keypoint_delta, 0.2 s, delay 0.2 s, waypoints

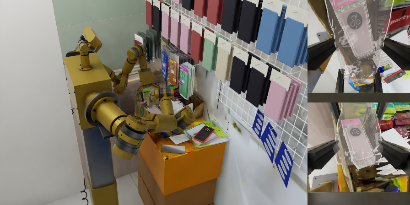R -7 1209 1732, -6 71 71, 96 -14 22, 82. L -24 1213 1805, 17 98 -7, 96 -15 23, 90. Camera 1348, 0 56 83, 100 0 0

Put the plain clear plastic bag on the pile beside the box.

R499500500507499501494502498 L490463498522486509521505491
